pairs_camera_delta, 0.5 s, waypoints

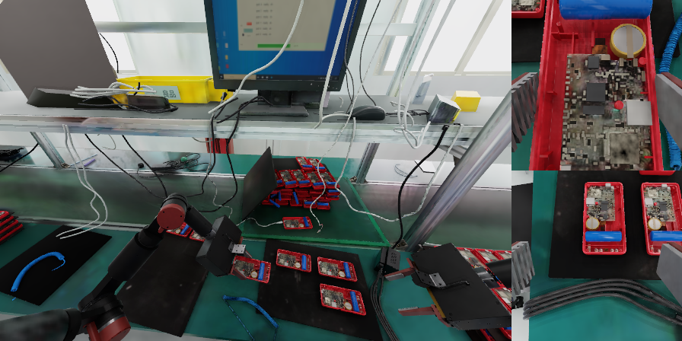R 358 308 436, -63 57 53, 20 -54 82, 70. L -35 300 549, 58 74 34, -21 54 -82, 60. Base. Camera 629, 0 -84 -55

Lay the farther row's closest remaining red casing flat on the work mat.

R: position x=+0 y=+0 z=+0 | L: position x=+116 y=+31 z=-12 rotation rx=-0.1 ry=-0.6 rz=-0.3 grip=-11
